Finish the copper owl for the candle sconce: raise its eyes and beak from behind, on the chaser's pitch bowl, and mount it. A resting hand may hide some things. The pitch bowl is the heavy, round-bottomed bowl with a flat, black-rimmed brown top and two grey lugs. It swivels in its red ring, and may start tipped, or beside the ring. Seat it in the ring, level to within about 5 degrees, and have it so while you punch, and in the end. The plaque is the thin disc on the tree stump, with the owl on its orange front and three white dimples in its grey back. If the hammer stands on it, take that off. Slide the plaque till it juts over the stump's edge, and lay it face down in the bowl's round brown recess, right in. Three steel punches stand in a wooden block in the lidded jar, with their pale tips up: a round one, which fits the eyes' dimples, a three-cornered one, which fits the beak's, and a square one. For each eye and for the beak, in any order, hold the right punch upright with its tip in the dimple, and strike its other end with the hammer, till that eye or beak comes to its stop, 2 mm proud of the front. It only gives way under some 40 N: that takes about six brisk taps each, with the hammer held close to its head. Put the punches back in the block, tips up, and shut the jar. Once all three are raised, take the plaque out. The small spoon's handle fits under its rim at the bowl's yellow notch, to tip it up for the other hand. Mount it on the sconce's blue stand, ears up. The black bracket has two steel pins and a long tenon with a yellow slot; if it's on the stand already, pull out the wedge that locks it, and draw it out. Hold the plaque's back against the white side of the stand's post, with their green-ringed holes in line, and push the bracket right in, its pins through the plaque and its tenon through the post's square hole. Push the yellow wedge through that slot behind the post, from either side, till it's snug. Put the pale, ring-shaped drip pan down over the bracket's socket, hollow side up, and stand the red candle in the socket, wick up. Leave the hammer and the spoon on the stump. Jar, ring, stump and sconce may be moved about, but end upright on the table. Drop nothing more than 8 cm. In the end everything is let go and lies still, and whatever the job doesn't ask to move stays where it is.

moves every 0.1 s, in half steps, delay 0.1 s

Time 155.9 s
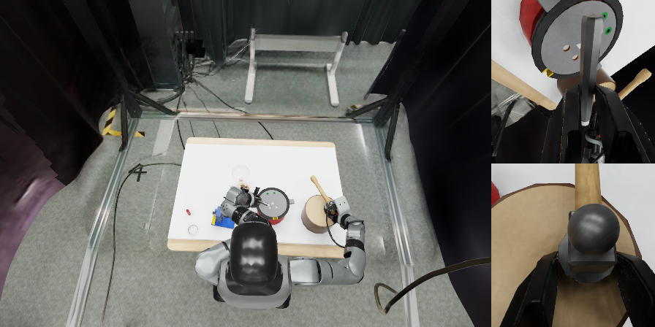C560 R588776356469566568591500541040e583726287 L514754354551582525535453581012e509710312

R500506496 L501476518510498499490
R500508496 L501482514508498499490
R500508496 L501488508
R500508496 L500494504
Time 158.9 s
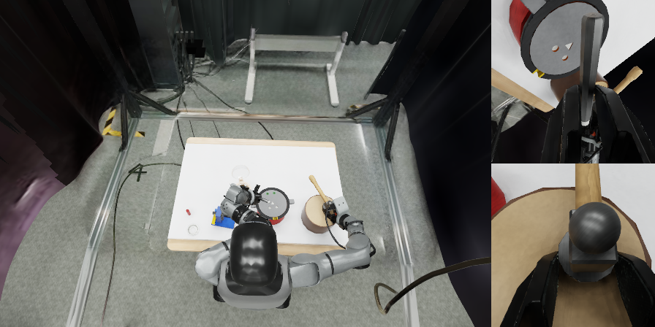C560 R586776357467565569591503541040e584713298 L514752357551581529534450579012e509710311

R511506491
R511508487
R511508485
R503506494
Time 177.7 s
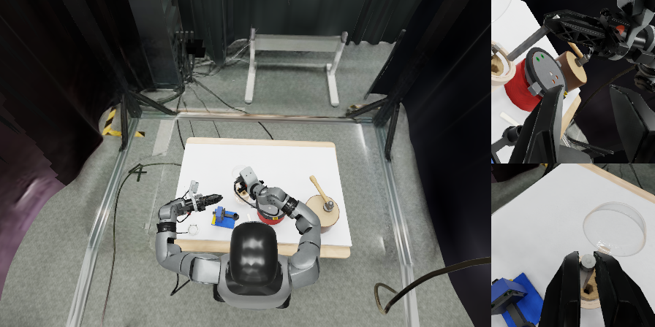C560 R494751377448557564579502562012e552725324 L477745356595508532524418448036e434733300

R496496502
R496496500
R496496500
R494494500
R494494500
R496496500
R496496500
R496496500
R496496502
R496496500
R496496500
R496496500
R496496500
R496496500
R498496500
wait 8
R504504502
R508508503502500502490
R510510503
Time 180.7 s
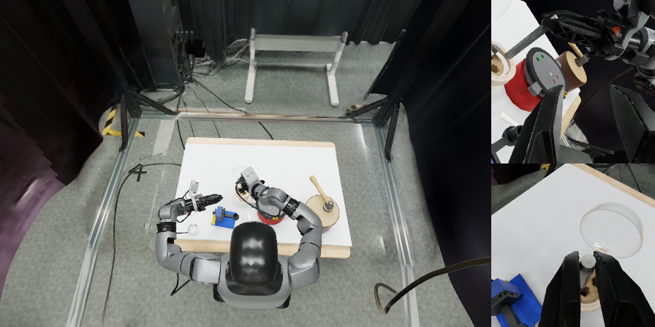C560 R495752378447555565578501563012e554726323 L477745356595508532524418448036e434733300

R508520501
R506516502
R504516502
R504520502
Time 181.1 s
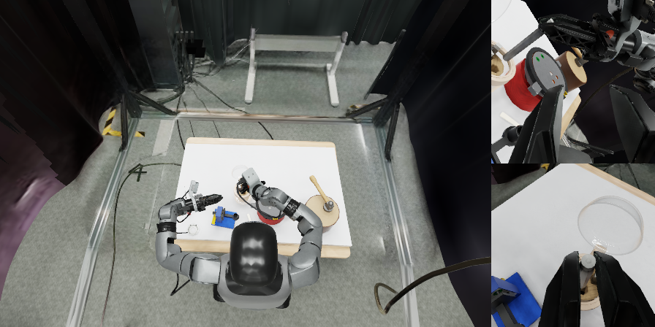C560 R495754378447555565578501563012e554727323 L477745356595508532524418448036e434733300

R504518500
R502518500
R502518500
R502518500
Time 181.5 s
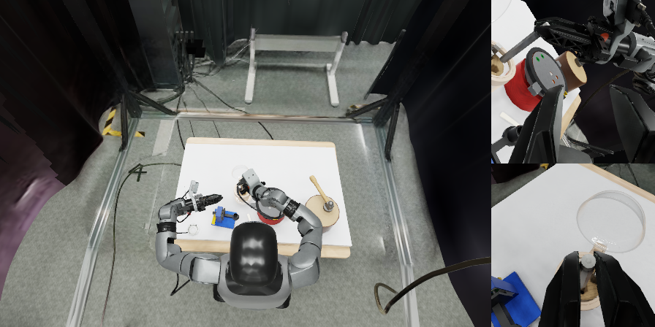C560 R496756378447555565578501563012e554727322 L477745356595508532524418448036e434733300

R502518500
R502520500
R502518500
R502512500
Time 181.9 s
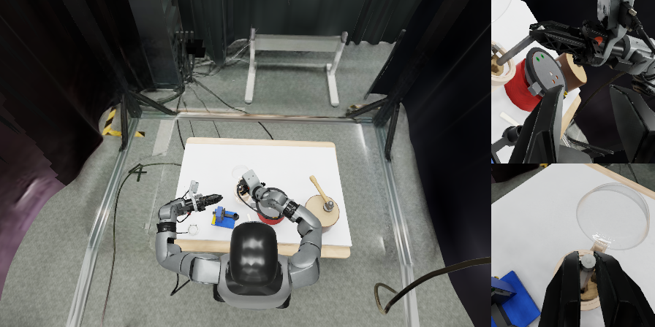C560 R496758378447555565578501562012e554728322 L477745356595508532524418448036e434733300

R502508500
R502508498
R502508498
R502506498
R502506498
R502506498
R502506498
R502506498
R502504500
hold
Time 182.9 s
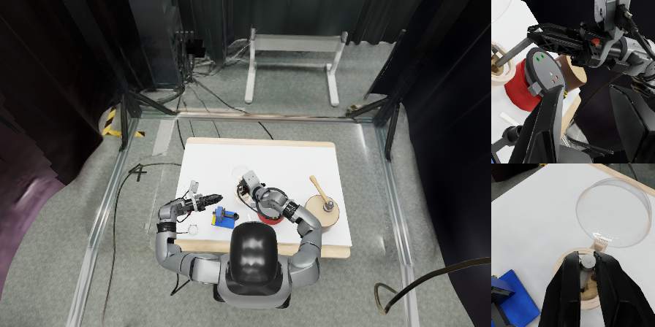C560 R496759378447555565578502562012e554729322 L477745356595508532524418448036e434733300

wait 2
R502508500
R502512500
R500516500
R500518498
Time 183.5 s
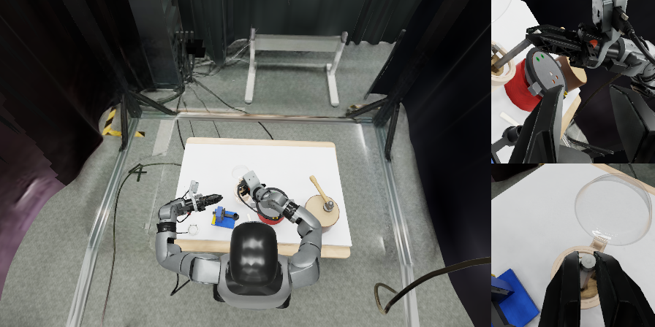C560 R496760378447555565578502562012e554729321 L477745356595508532524418448036e434733300

R500516498
R500516500
R498516500
R500516500
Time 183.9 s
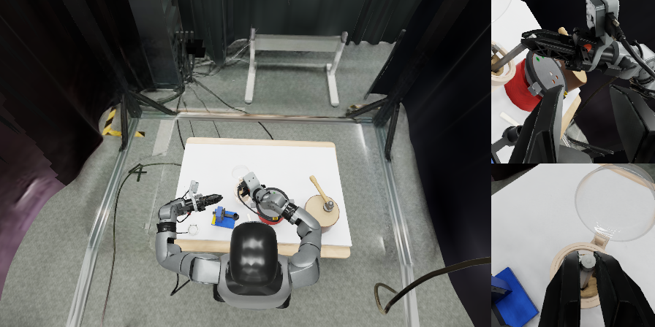C560 R496763378447555565578502562012e553730321 L477745356595508532524418448036e434733300

R500518498
R500518500
R498516500
R500516500
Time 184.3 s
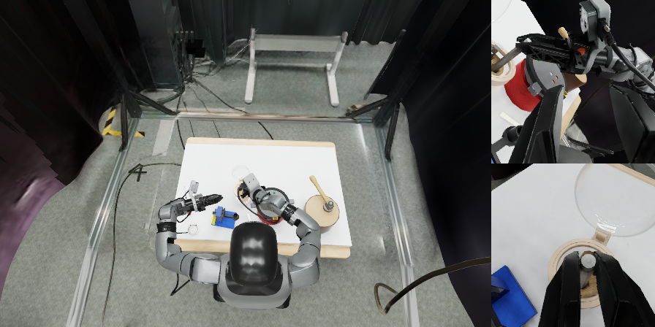C560 R496766378447555565578502562012e553731320 L477745356595508532524418448036e434733300

R500518498
R500516498
R498516498
R498518500
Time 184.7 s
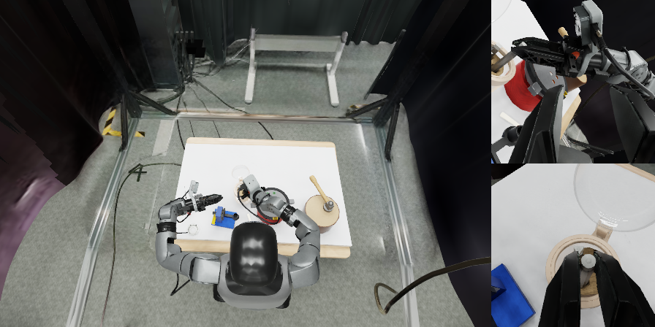C560 R496768378448555565579502562012e552732320 L477745356595508532524418448036e434733300

R500516500
R500518498
R500518498
R498518498
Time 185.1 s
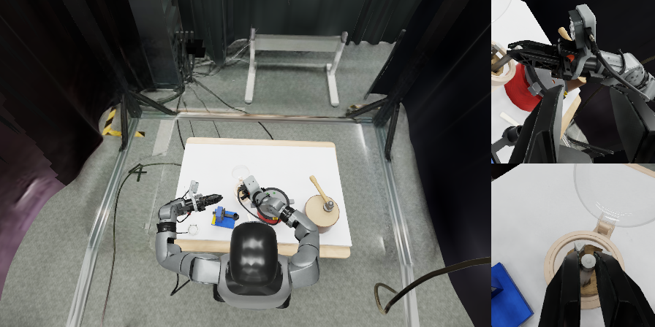C560 R496771378447555565579502562012e551733319 L477745356595508532524418448036e434733300

R500516498
R498518498
R498516498
R498512498
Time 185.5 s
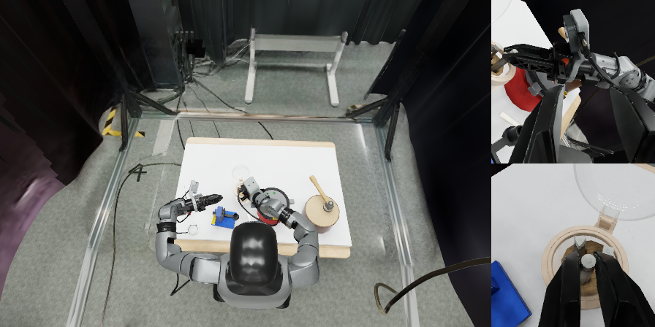C560 R496773379448555565579502562012e551734319 L477745356595508532524418448036e434733300

R500506498
R500506498
R500504498
R500504498
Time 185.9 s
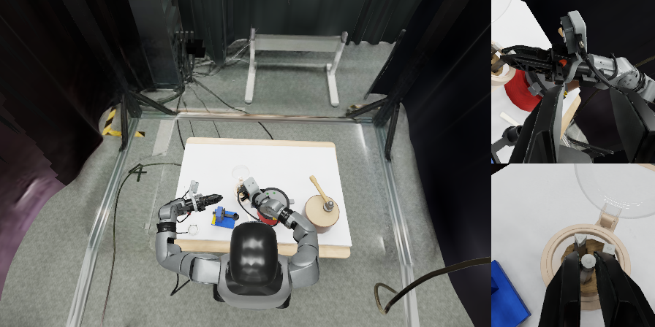C560 R496774379447555565578502562012e550734319 L477745356595508532524418448036e434733300

R500504498
R500504498
R500504498
R500504498
R500504498
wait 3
R500500498498500500514
R500500498498500500507
R500500498498500500505
